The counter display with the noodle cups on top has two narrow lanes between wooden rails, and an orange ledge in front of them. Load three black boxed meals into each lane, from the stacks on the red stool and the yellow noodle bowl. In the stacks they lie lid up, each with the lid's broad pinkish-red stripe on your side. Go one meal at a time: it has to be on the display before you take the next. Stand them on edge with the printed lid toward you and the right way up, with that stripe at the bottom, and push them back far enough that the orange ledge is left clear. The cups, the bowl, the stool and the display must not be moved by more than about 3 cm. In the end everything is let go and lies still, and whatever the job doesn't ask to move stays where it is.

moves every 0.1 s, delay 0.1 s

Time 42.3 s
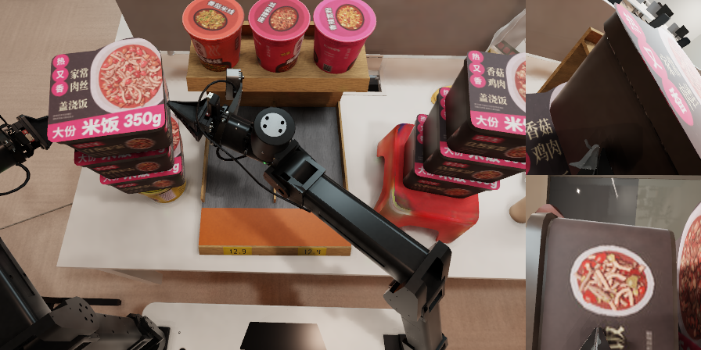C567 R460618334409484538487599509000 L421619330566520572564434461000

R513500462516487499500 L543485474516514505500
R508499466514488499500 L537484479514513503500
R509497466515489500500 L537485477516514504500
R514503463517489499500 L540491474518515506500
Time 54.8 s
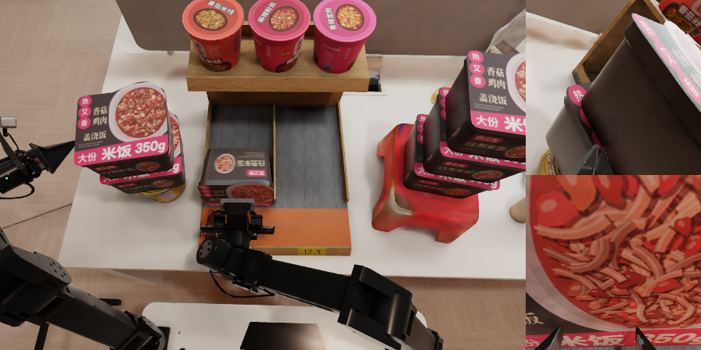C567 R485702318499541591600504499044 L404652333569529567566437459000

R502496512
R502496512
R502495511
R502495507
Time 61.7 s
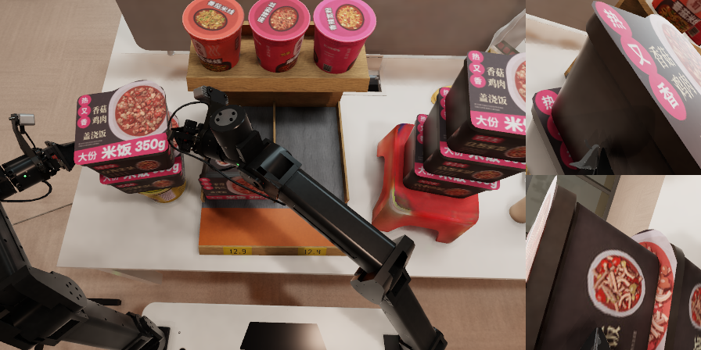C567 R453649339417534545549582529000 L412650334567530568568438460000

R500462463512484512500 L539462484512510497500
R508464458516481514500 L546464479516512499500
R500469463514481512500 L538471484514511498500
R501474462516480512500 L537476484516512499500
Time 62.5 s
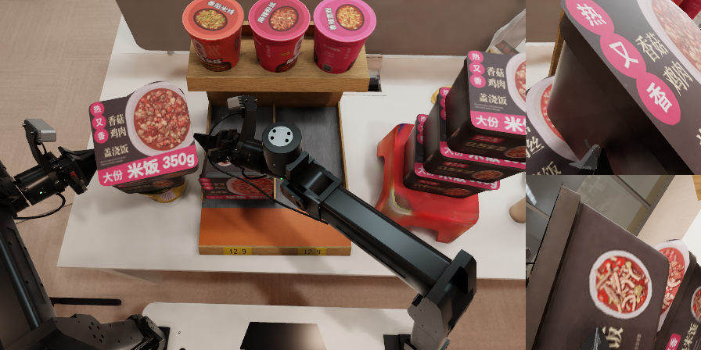C567 R468641330409511539532578554000 L427642324570527566571461441000

R517493458522480509500 L545485476523515503500
R518492458523481509500 L544486476524516504500
R518494458524481508500 L541490477523517504500
R518496459524482508500 L540492476523517504500
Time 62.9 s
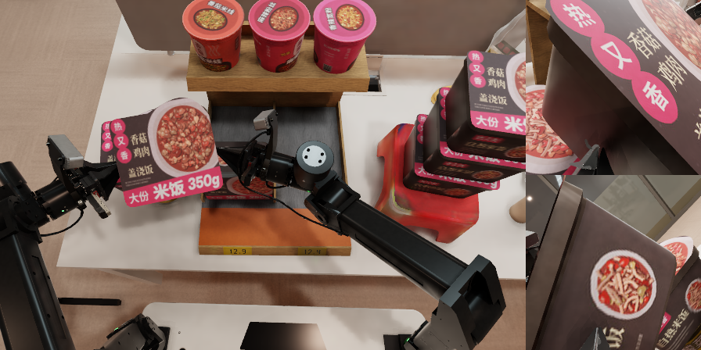C567 R478644323404498529520567571000 L438643317573524564568483429000

R518499461525483506500 L539495476523517504500
R518501464525485505500 L538496476523517504500
R518504465524487503500 L537498477523518504500
R517507467524488502500 L536500477523518504500
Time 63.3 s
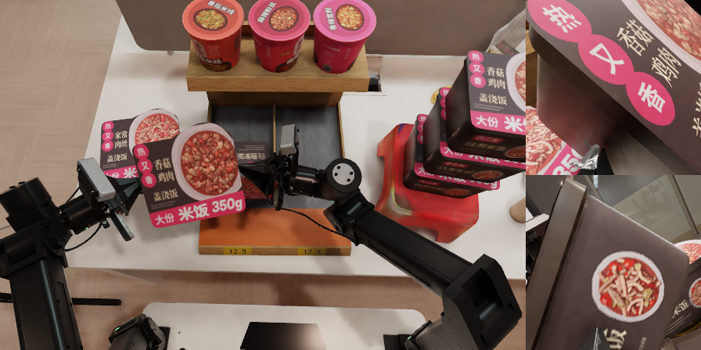C567 R487647317402489518510551585000 L447646311577521561561506421000

R515510469524490501500 L534502478523518504500
R514513472524491500500 L533503479522518504500
R512516474523493499500 L531506481522518504500
R510517477522495499500 L528508483522518504500
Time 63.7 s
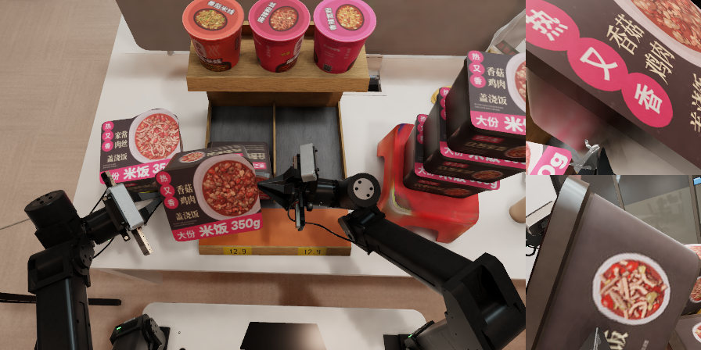C567 R497653309401486507503525597000 L456653305582517554547534419000

R503510482516496499500 L521501486516515501500
R500509486515498499500 L519500487514514501500
R500510489514500499500 L518502487514514501500
R500512490513500499500 L518505487513514500500
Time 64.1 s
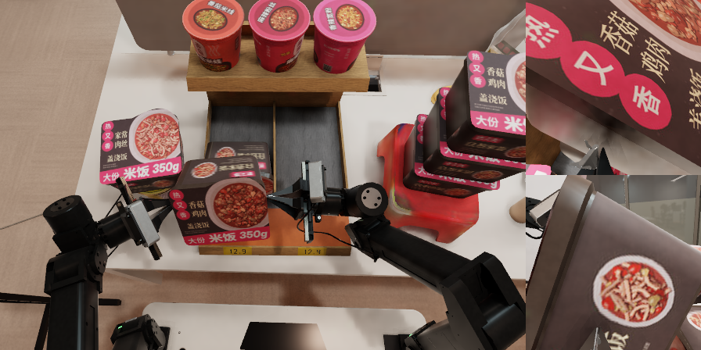C567 R501659305401488503502507600000 L460658304585516551536552423000

R498508492511500499500 L517501488511512499500
R497505494509500500500 L515498489510512498500
R496505495508501500500 L514497490508511498500
R496505495507501500500 L514498489507511498500
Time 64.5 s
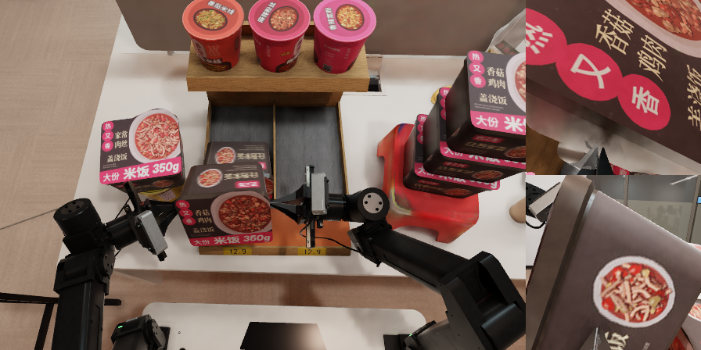C567 R503663304401490504504496600000 L462663304586516549531561427000

R496505495507501500500 L513498489507511498500
R496505496507501500500 L513499490507511498500
R496504497506501500500 L513499490506511498500
R495502497504500500500 L512496490505510497500
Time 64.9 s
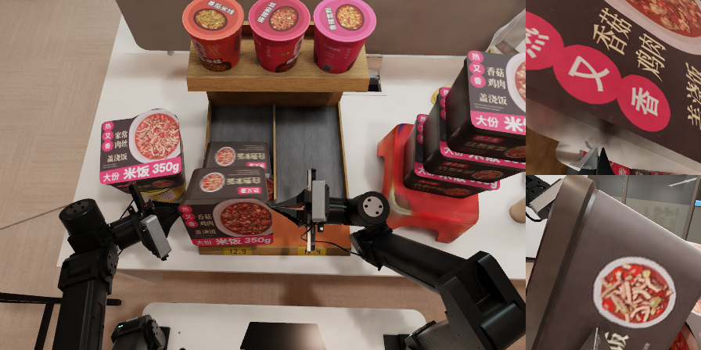C567 R504665303401491505506489599000 L462665304586516548526566430000

R494500497 L512493489503509496500
R494499498 L511492489502509495500
R494499498 L511491489502509495500
R494499498 L512491489502509495500
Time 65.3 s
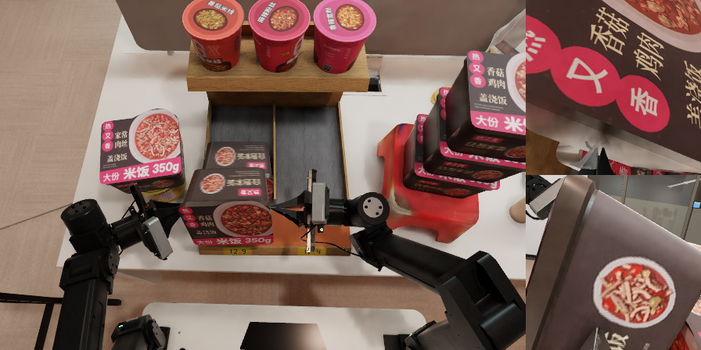C567 R504666303401491505506487599000 L462666304586516548525568432000

R494499498 L512491489501509495500
R494499498 L511491489501509495500
R494499498 L511491489501509495500
R494499497 L511491489501509495500
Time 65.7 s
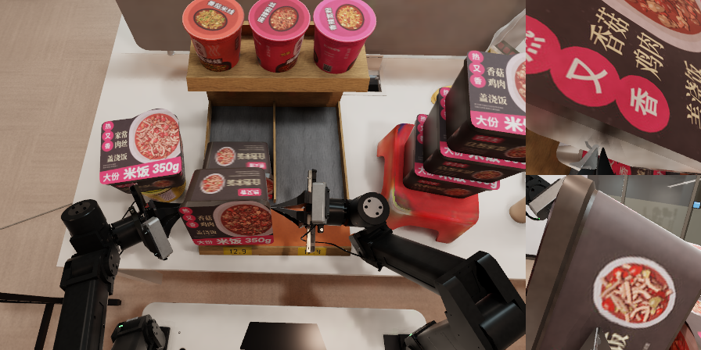C567 R504666303401491505506487599000 L462666304586516548525569432000

R494499498 L511491489501509495500
R494499498 L512491489501509495500
R494499498 L512491489501509495500
R494499498 L511491489501509495500
R495505497505502500500 L512499490505511497500
R495512497509504499500 L514506490509512499500
R495521497514507497500 L514515490513513501500
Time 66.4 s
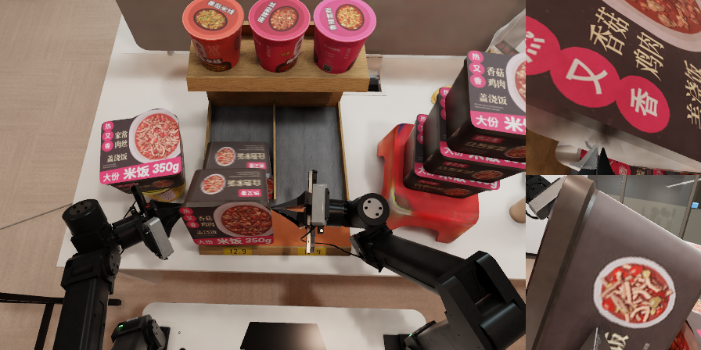C567 R504667303401492507508485598000 L463668304587516547524570433000

R494525497516508497500 L513518491516513502500
R493528496516508497500 L512522491516513502500
R493527496516508497500 L512522491516512501500
R492523496513505498500 L512519491513512500500
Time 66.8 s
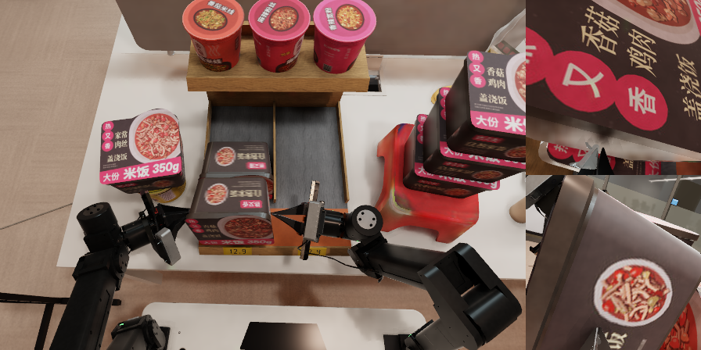C567 R504677303402495517517471594000 L463678305587517546516579441000

R492520496510502499500 L511515491510511498500
R492517495507500499500 L511511490506510497500
R492515493504498500500 L511508490504509496500
R494513493502498499500 L510504492503508496500
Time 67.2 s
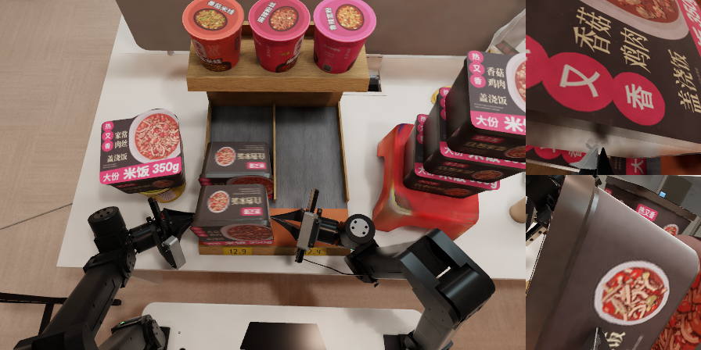C567 R504688305403498525524461589000 L463689305587518545509585448000

R496513493499498498500 L508502493501506496500
R500511495498498498500 L502500496501504497500
R503510497498499498500 L498500498500502498500
R503507498 L497500498
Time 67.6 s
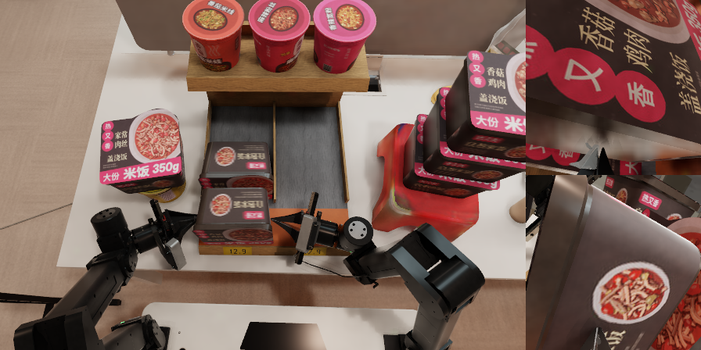C567 R505692304403500526524461589000 L463691305589517543508586450000

R506505500 L495500499
R508506501 L492500500
R509506501 L491501501
R509505500 L492502500
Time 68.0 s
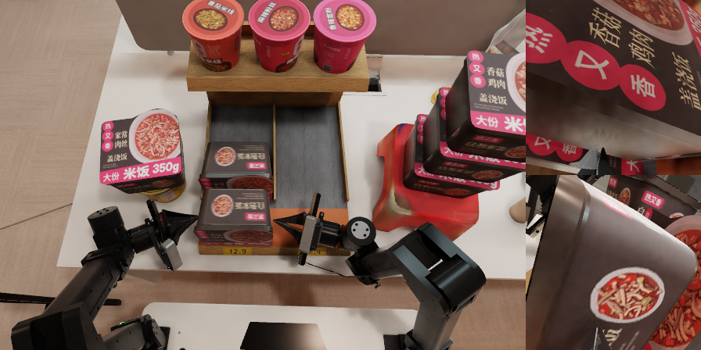C567 R506692304403500525523461589000 L462691304589516542508586450000

R509504500 L492502499
R509504500 L492501499
R506503500 L496501499
R503503500 L499501499
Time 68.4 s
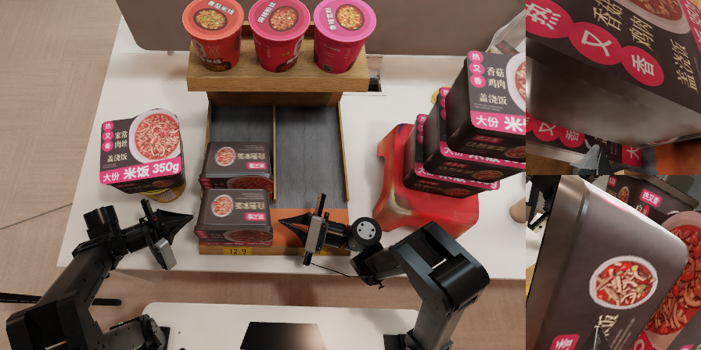C567 R509692304403500525523461589000 L459691305589516542508586450000

R501504501
R501505501
R501504501
R501504501
R501504500
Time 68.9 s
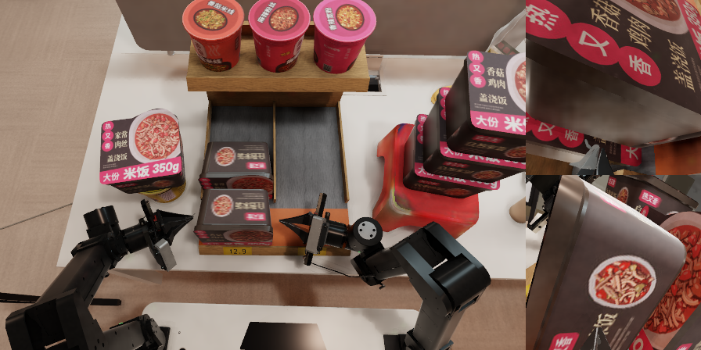C567 R510692304403500525523461589000 L458691304589516542508586450000

R501503500
hold
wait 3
R504501496496504499540 L495499497495497498500
R507501492493508498540 L491498495491494497500
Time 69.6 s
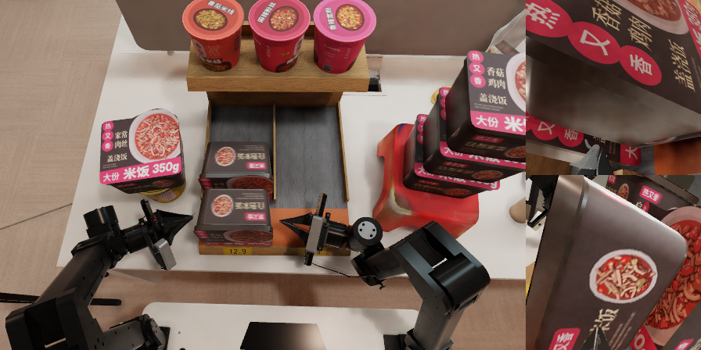C567 R510693303403502526523462590006 L458691304589516542509586449000

R509499490491512497533 L486497493487491495500
R509500488489515497513 L482497493484490494500
R508502488487517497500 L479498495483489494500
R507503489487518497500 L478498495483488494500
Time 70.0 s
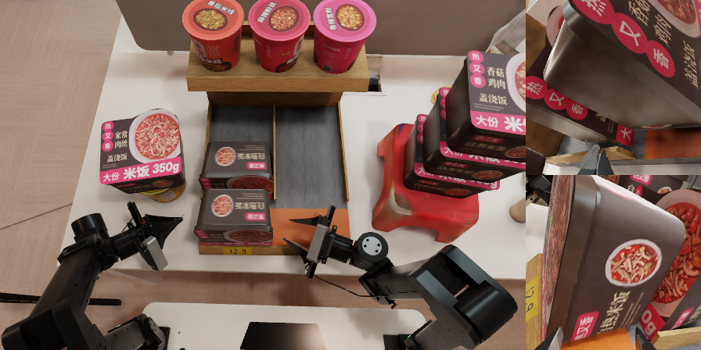C567 R514693298408509539535471589044 L452689303585517550522575438000

R505503489487518497500 L476500497483488494500
R503504489486519497500 L475500498483488494500
R499504489486519497500 L473500498482488494500
R498505490486520497500 L472500498482489494500
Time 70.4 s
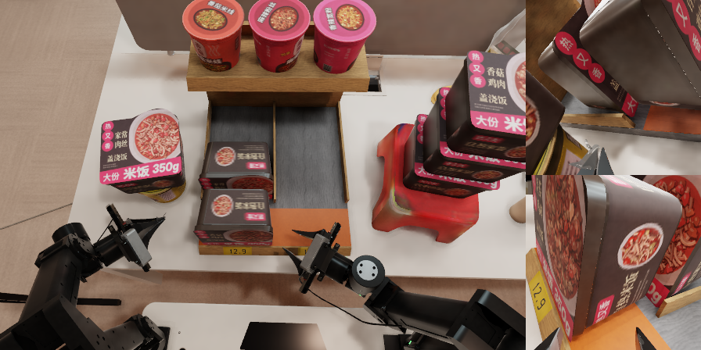C567 R514694292419520555552481583044 L442687303577520560539559430000

R495503491487520497500 L471500497481489493500
R493501491488521498500 L470499497481490493500
R490500491489521498500 L469499497481491493500
R489500492489522498500 L470499497481492492500
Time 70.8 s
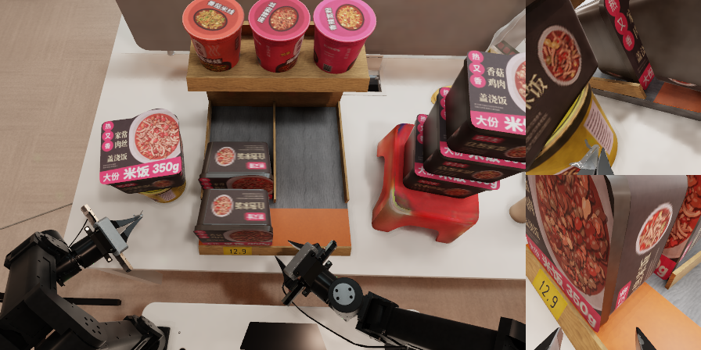C567 R510694286434532568569490572044 L429686303569527567555539426000

R487500493490522498500 L470498500480492490500
R485502493490522497500 L470496502480493490500
R482504495492523498500 L471495507480493489500
R481506496493523499500 L473495510480494488500
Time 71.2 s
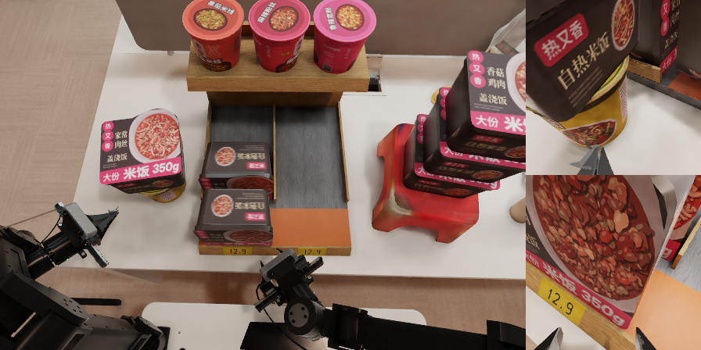C567 R503694283454543577584494554044 L416683306566534567567516427000

R481508499496523500500 L477493517481495487500
R480509501498523501500 L479492522481495486500
R489506502500516501500 L488495515486497490500
R491505504502515501500 L493496518487498490500
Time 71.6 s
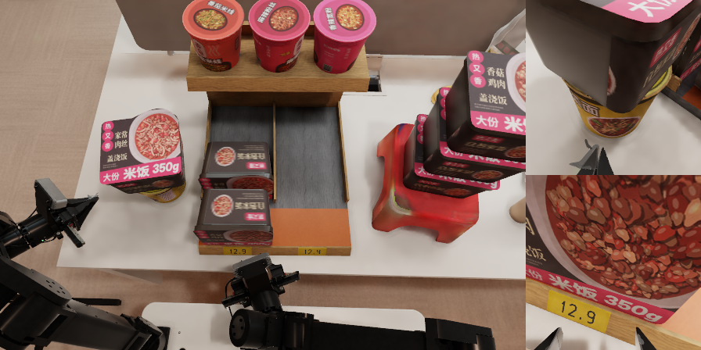C567 R494697282473548583594495533044 L406680313566537565572493431000

R486504507504517502500 L492494525486498489500
R488504506504515502500 L494495522489498491500
R493503507505514502500 L498494523487498489500
R493501509507515502500 L498493529485497486500
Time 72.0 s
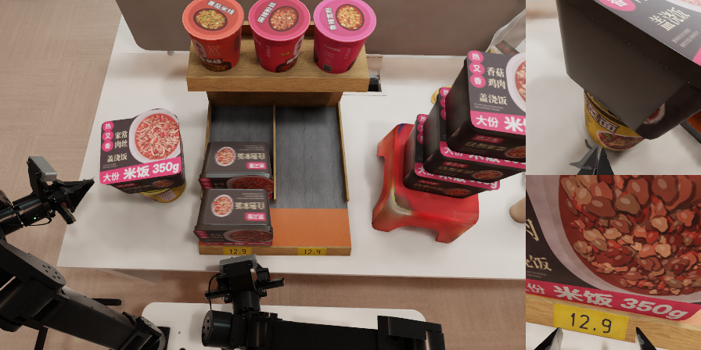C567 R487701284489547588599496514044 L402678323569538562572473436000

R496500511508513501500 L502494528486498486500
R500498512507510501500 L506496522487498486500
R502494517506506501500 L507498513489498489500
R504493522505504501500 L507499509491499492500
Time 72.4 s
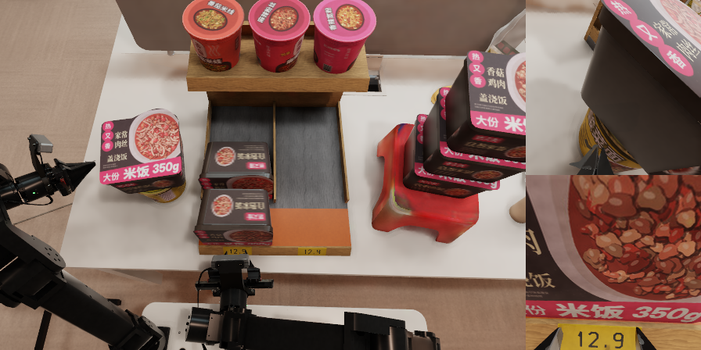C567 R485703287500542591600497501044 L403676333574537557567451444000

R503493525504502500500 L505499504495500496500
R502492526504502500500 L503499501
R502490529503502501500 L502499499
R504490534503502501500
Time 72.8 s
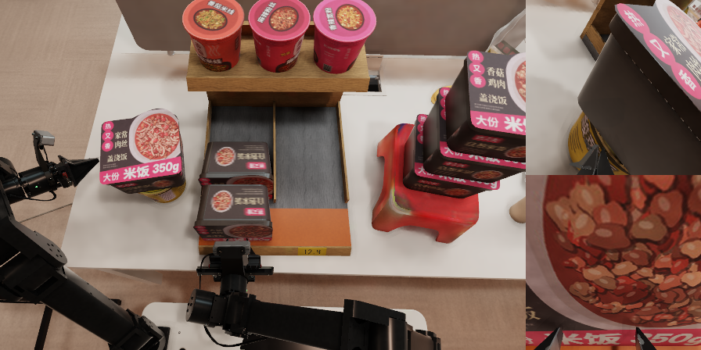C567 R485703296502540592600498499044 L404676334575536555565444448000

R504491538503502500500
R504491542503502501500
R504492534503503501500
R504493534503502500500
